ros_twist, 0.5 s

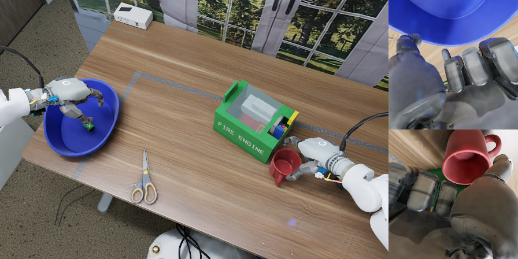R 562 -133 95, -4 17 -98, -95 -31 -1, 94, tips -70 -110 232, -70 -223 232, -23 -142 136, -2 -144 133, 17 -151 126. L 494 494 129, 4 -12 -99, 100 0 4, 43, tips -80 138 220, -82 191 222, -45 148 126, -24 150 123, -4 157 116. Camera 111 14 1034, 43 16 -89, 35 -94 0

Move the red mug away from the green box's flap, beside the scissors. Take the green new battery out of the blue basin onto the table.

right_twist: {linear: {x: 0.001, y: 0.000, z: 0.001}, angular: {x: 0.01, y: 0.00, z: -0.01}}
right_gripper: {position: 0.094}
right_thumb: {thumb_x: 0.000, thumb_y: 0.000, thumb_z: 0.000}
right_index: {index_x: 0.000, index_y: 0.000, index_z: 0.000}
right_middle: {middle_x: 0.000, middle_y: 0.000, middle_z: 0.000}
right_ring: {ring_x: 0.000, ring_y: 0.000, ring_z: 0.000}
right_little: {little_x: 0.000, little_y: 0.000, little_z: 0.000}
left_twist: {linear: {x: -0.002, y: 0.061, z: -0.067}, angular: {x: 0.68, y: -0.07, z: -0.11}}
left_gripper: {position: 0.042}
left_thumb: {thumb_x: 0.000, thumb_y: 0.000, thumb_z: 0.000}
left_index: {index_x: 0.000, index_y: 0.000, index_z: 0.000}
left_middle: {middle_x: 0.000, middle_y: 0.000, middle_z: 0.000}
left_ring: {ring_x: 0.000, ring_y: 0.000, ring_z: 0.000}
left_little: {little_x: 0.000, little_y: 0.000, little_z: 0.000}
